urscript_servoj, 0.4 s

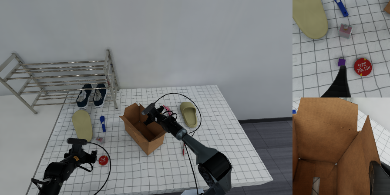R joints 27 100 -76 -3 15 -14, 445 -48 220, 73 39 -56, 61 -75 27, 3. L joints -9 45 -41 -1 52 -1, 214 268 210, 60 -7 -79, -13 -99 -1, 78. Camera -73 -9 926, 67 -3 -74, -4 -100 1
servoj([0.4789, 1.7414, -1.3207, -0.0561, 0.2558, -0.2446]) # right
rq_move(248) # right
servoj([-0.1531, 0.7913, -0.7209, -0.0147, 0.9100, -0.0230]) # left
rq_move(57) # left

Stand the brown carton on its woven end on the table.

servoj([0.3087, 1.7874, -1.3930, 0.7929, 0.4865, -0.8481]) # right
rq_move(255) # right
rq_move(56) # left
